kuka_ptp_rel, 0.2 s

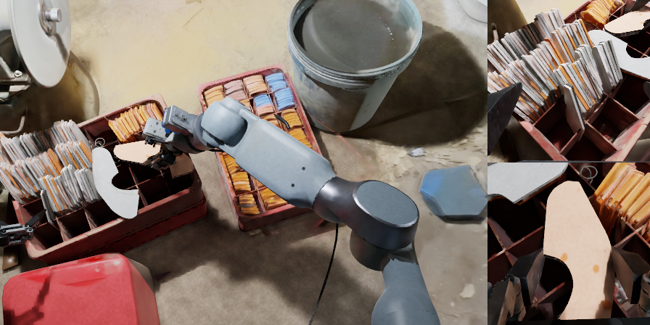R joints 2 89 -56 46 40 -24 -37, 580 231 261, 11 66 -74, 99 -16 0, 60. L joints 101 -44 -70 -106 -33 30 41, 424 447 382, 75 -30 -59, -38 -92 -1, 101. Camera 135 2 1330, 36 0 -93, 0 -100 0

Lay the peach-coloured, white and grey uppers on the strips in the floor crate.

R: PTP_REL {A1 -0.02, A2 -0.06, A3 0.00, A4 0.14, A5 0.00, A6 0.00, A7 0.10}
R: GRIP(18.3)
